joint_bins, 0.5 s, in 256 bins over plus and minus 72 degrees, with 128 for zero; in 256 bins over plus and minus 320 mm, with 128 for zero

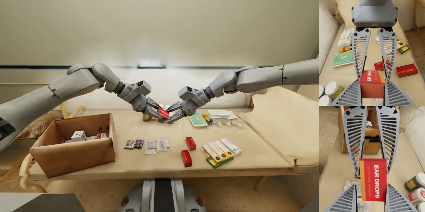R joints 30 -60 -127 -107 53 -3 33, 309 -23 258, 26 71 -65, 93 0 37, 56. L joints 32 57 43 -116 -24 35 -58, 302 15 285, 27 -71 -65, -93 -2 -37, 44. Base. Camera -243 23 604, 89 0 -45, 0 -100 0

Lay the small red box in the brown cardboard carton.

144 104 119 115 128 106 135 127 140 138 104 110 103 168 153 89 128 128 128
